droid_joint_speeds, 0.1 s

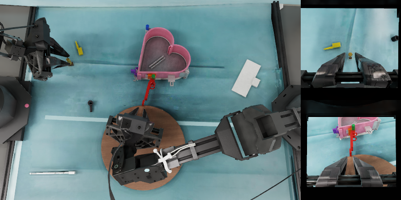R joints 19 61 -43 -52 106 122, -3 37 56, 86 -19 -48, -22 -98 0, 14. L joints 69 -12 72 91 -38 -43, 159 272 44, 12 -70 -70, -99 -16 0, 24. Camera -184 37 815, 27 -3 -96, 2 -100 4

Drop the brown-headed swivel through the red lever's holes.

[0.00, 0.00, 0.00, 0.00, 0.00, 0.00, 0.80, 0.01, -0.01, 0.00, 0.02, 0.00, -0.01, 0.68]
